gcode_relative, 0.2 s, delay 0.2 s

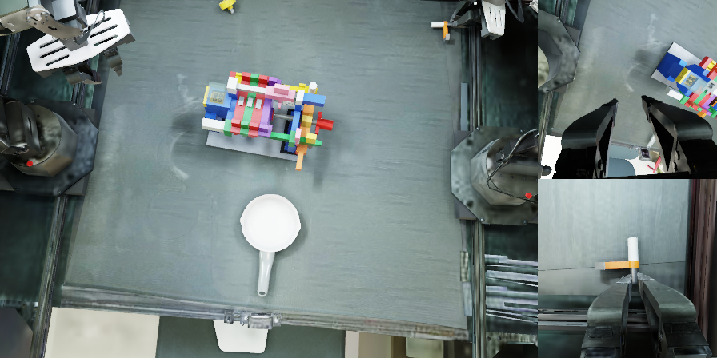R 352 -388 26, 1 48 -88, 100 6 4, 6. L 67 277 264, 5 -9 -99, 42 -90 11, 25. Camera -272 -11 1031, 23 1 -97, 7 -100 0

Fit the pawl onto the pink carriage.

T1 G91 G1 X-10.0 Y8.8 Z49.2 A1.0 B2.3 C-0.2 S0.0
T2 G91 G1 X-4.0 Y-43.2 Z15.1 A4.6 B-6.5 C-14.3 S26.0
